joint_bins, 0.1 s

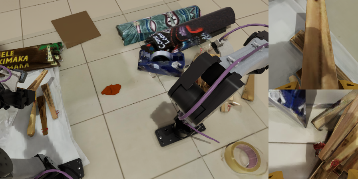R joints -75 70 58 -73 -36 -78, 143 -419 166, 59 7 -81, 8 -100 -3, 52. L joints 21 80 49 -34 35 47, 318 271 110, 53 -41 -74, -58 -82 4, 30. Camera -133 -8 697, 48 -16 -86, -34 -94 -1

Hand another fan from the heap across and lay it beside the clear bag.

114 126 124 129 127 127 143 133 128 126 132 125 124 0
